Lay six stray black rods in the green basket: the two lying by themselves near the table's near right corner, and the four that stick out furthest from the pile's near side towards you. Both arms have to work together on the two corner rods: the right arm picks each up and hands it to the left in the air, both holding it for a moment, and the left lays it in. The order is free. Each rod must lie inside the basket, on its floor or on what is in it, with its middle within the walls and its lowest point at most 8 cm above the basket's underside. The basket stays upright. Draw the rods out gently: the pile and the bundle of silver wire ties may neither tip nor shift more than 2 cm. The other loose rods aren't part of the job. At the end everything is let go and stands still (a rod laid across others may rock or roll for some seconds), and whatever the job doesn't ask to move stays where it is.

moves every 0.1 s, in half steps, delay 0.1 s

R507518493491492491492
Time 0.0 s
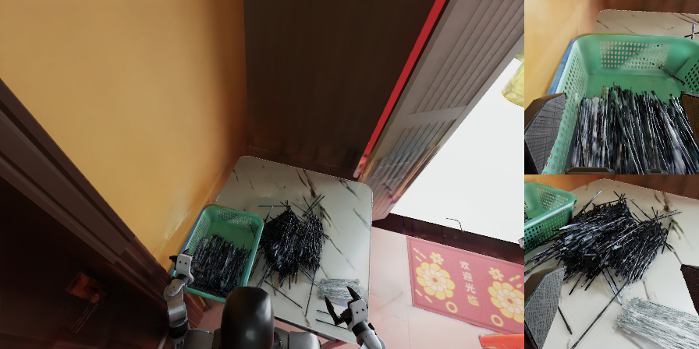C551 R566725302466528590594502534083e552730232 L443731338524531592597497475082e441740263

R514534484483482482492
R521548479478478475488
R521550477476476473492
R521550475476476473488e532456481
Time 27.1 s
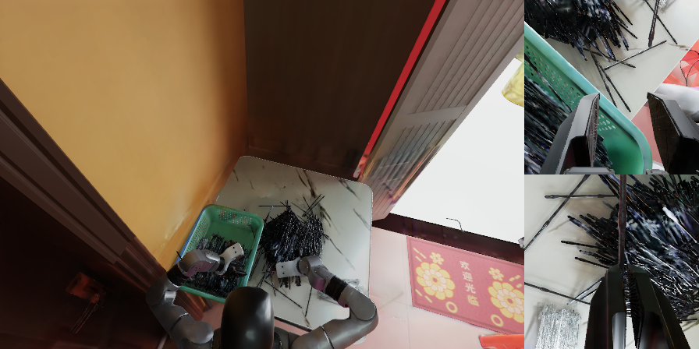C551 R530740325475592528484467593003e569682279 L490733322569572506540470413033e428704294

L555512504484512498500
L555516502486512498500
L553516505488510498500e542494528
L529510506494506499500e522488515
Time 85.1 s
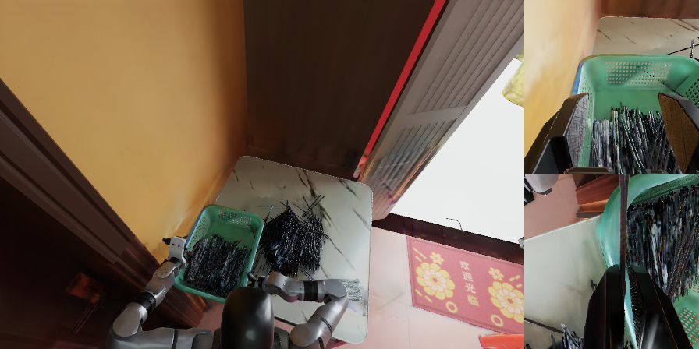C551 R487746307443581510430445546005e559709295 L440717346527535590596498472049e420678265

R463502552494514497496
R453500555496512499496
R458504560495514497496
R457506565495514497496
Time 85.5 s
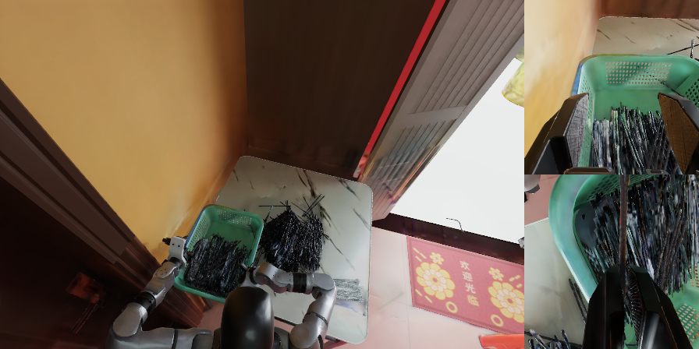C551 R480746315444582511432447551005e550709301 L440717346527535590596498472049e420678265

R454504559495512497496
R458514560495514497496
R459522554495514497496
R465524549496512499496
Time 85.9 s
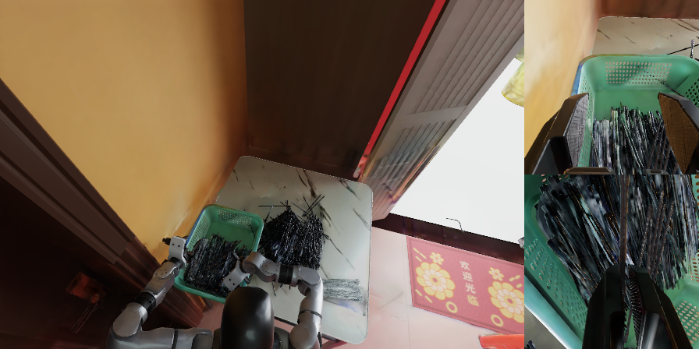C551 R472748324447584513435450557005e540709304 L440717346527535590596498472049e420678265

R480512533498508498496
R487514524
R486518516500504500496
R484522514
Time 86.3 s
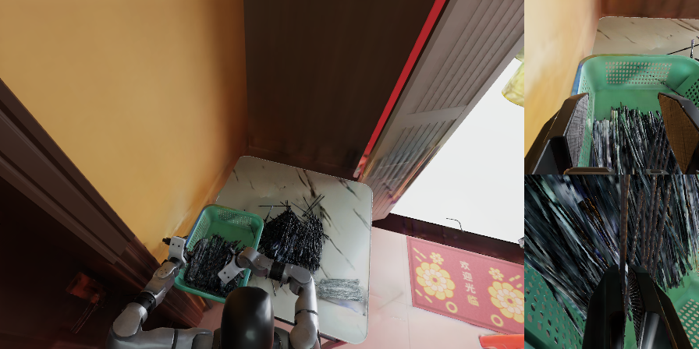C551 R468752330449585514437452561005e533710305 L440717346527535590596498472049e420678265

R488518514
R490516512500502500496
R491510507
R491510507
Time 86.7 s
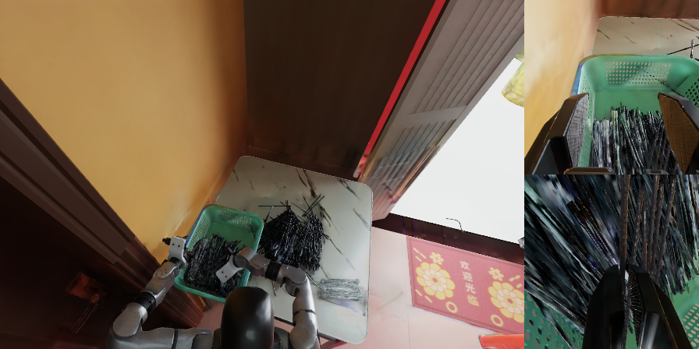C551 R466756331449585514438453563005e530711304 L440717346527535590596498472049e420678265

R493508507500502500496
R493508507
R493508505
R492504503
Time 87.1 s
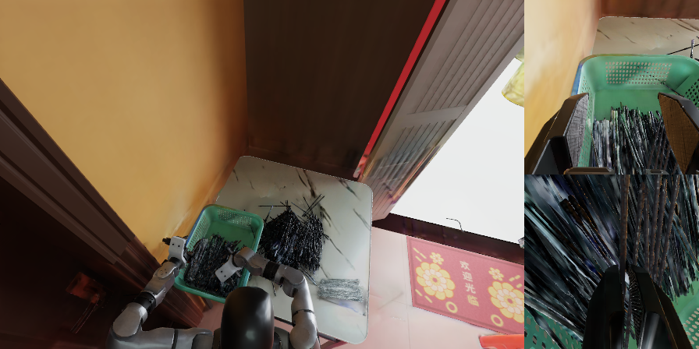C551 R465758332449585514439453564005e528711304 L440717346527535590596498472049e420678265

R494500503502500500514
R496498501502500500506
R496496501
R494496501
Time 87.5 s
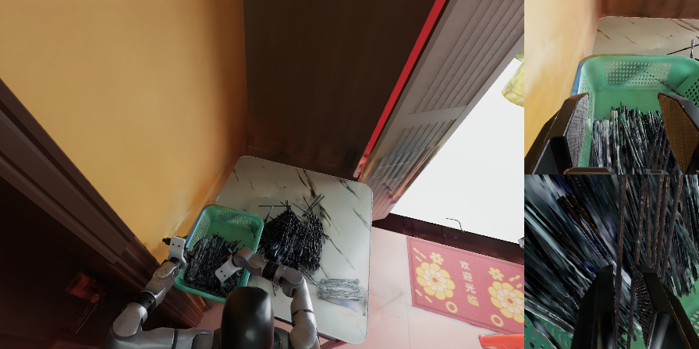C551 R465759333450585514439454564012e528712304 L440717346527535590596498472049e420678265

R494496499
R494496501
R498496500
hold
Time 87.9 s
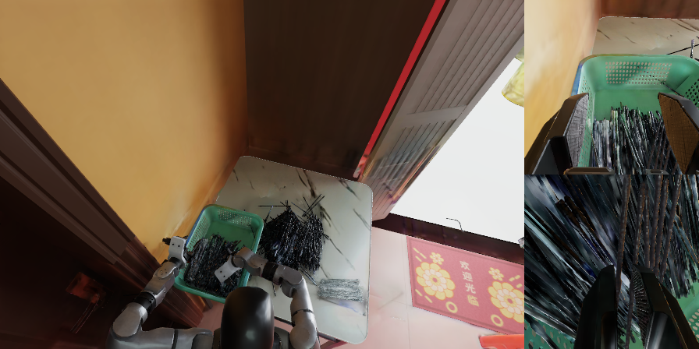C551 R464758333450585514439453564011e527712304 L440717346527535590596498472049e420678265

hold
hold
hold
R519468493502506500500
R538438483502510498500
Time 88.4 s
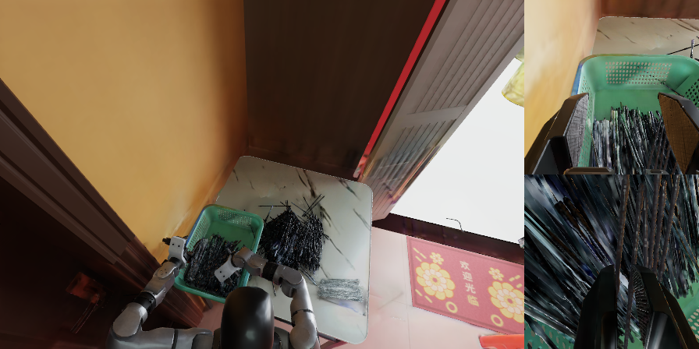C551 R465758333450585515439453564011e529711304 L440717346527535590596498472049e420678265

R552434470502512498509
R553446460500510498509
R544464466500508498505
R548476465498508498511
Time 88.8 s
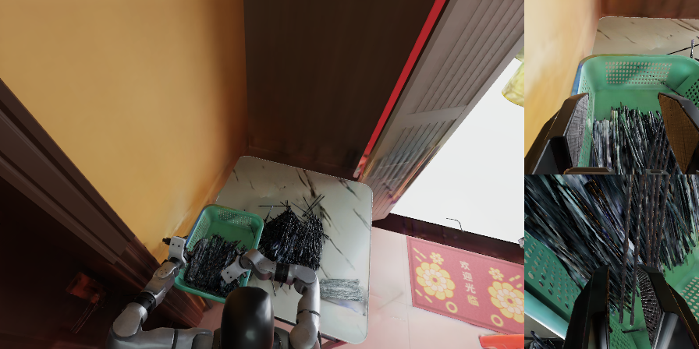C551 R475748329454586520442453567018e539708305 L440717346527535590596498472049e420678265

R558484464500510500511
R560486465500510500506
R559486461500510500512
R560484465502510500511
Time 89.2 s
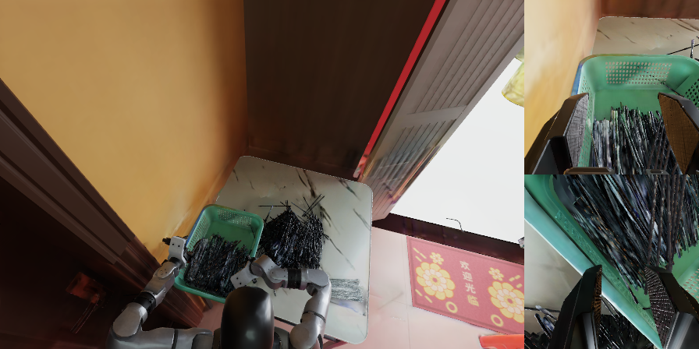C551 R485745323456587523445454570031e548707302 L440717346527535590596498472049e420678265

R558486468502510498506
R535490477
R528494482500504500511
R530496486500504500511
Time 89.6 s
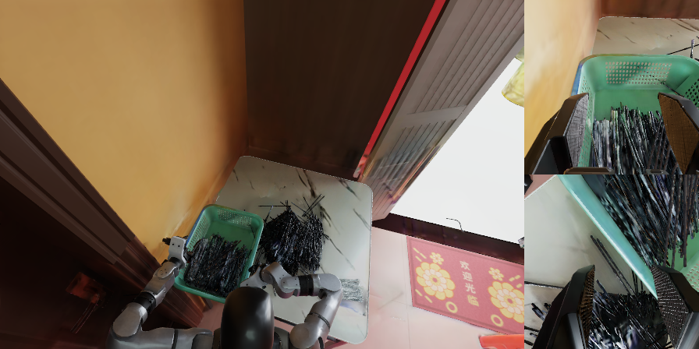C551 R494743318459587526448454572042e556705299 L440717346527535590596498472049e420678265

R532496485500506500506
R524496486
R520498487
R517498492500504500500
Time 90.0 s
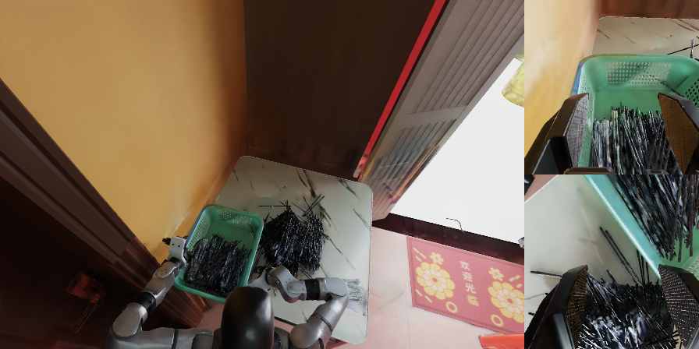C551 R500742316459587527450454573050e560705295 L440717346527535590596498472049e420678265

R515500492
R513500492
R515500494e509512489
R513500494498504498500e507512489
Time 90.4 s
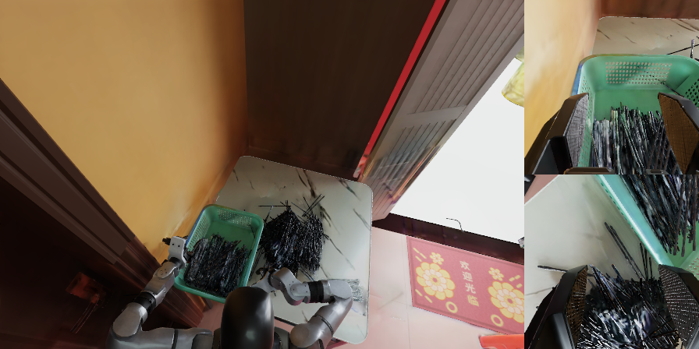C551 R502742314460587527450454574050e562704294 L440717346527535590596498472049e420678265

R512498498
R508498503
R504502501
R504504501
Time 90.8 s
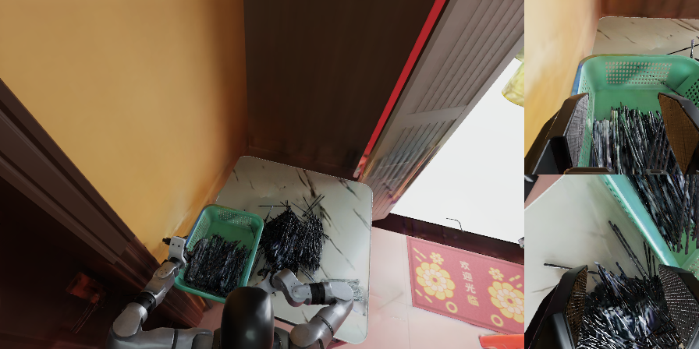C551 R503741314460588527451455574050e563705293 L440717346527535590596498472049e420678265

R504504501
R504504501
hold
hold
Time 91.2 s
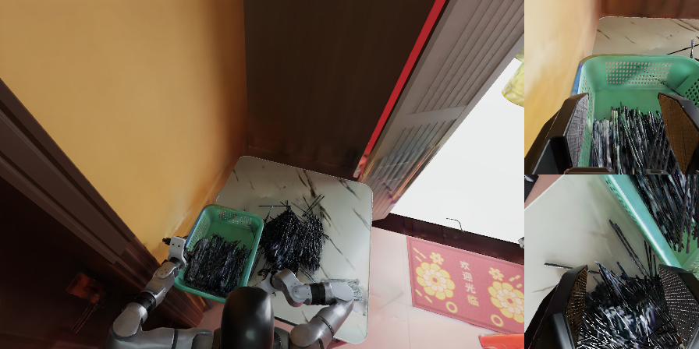C551 R503741314460588527451455574050e563706293 L440717346527535590596498472049e420678265

hold
hold
hold
hold
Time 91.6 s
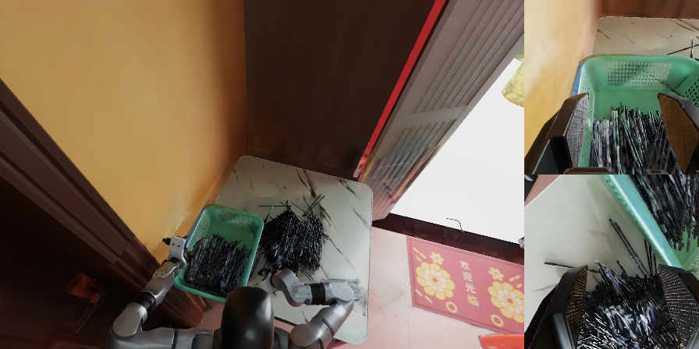C551 R503741314461588528451455575050e563706293 L440717346527535590596498472049e420678265

hold
hold
hold
hold
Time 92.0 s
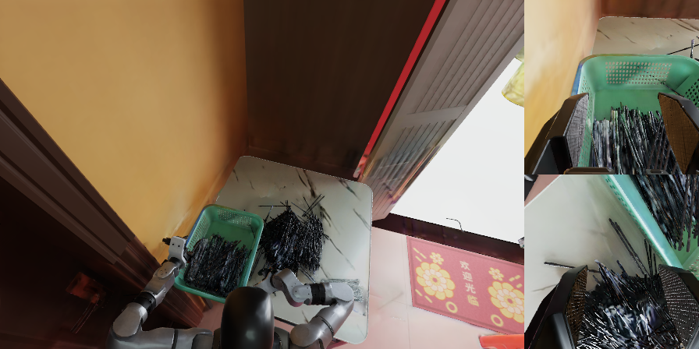C551 R503741314461588528451455575050e563706292 L440717346527535590596498472049e420678265

hold
hold
hold
hold
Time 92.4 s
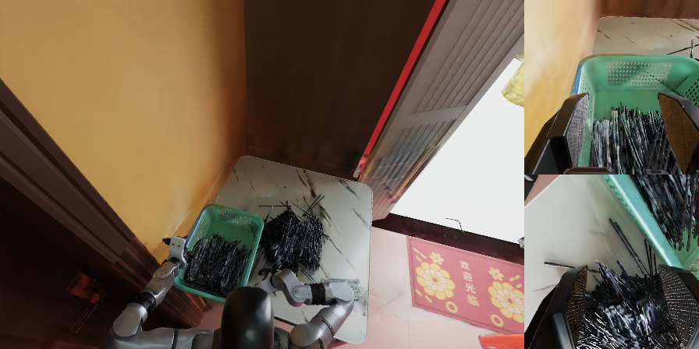C551 R503741314461588528451455575050e563706292 L440717346527535590596498472049e420678265

done
